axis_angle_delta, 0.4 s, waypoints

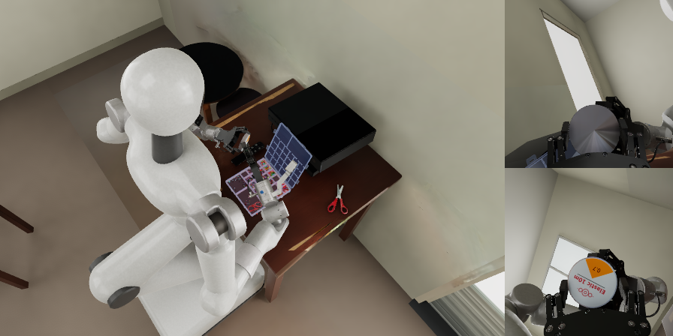R 282 46 228, 17 89 42, 39 33 -86, 70. L 281 72 236, 20 -84 50, -87 -39 -31, 66. Camera -122 -534 1284, 30 41 -86, 80 -60 0

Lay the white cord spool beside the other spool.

right position: 0.6 0.4 0.5; rotation: 0.52 -0.85 0.03 0.3; gripper: 5.1
left position: 0.0 0.0 0.0; rotation: -0.09 0.87 -0.48 0.1; gripper: 5.1
